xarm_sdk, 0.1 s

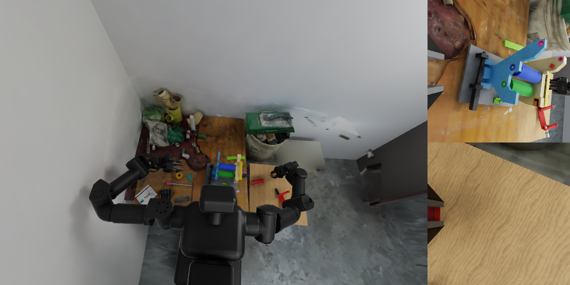R 416 -436 20, -1 25 -97, -87 -48 -12, 16. L 339 251 221, 15 -76 -63, -98 -20 0, 30. Camera -85 14 1424, 47 2 -88, 9 -100 2
right.set_servo_cartesian([415.6, -435.5, 19.9, -172.9, 12.9, -59.3])
right.set_gripper_position(126)
left.set_servo_cartesian([338.9, 251.1, 221.0, 179.9, -51.1, -78.5])
left.set_gripper_position(238)

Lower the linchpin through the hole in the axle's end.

right.set_servo_cartesian([411.1, -432.2, 27.0, -167.5, 9.9, -51.7])
right.set_gripper_position(0)
left.set_servo_cartesian([339.0, 251.1, 221.2, 180.0, -51.1, -78.6])
left.set_gripper_position(242)
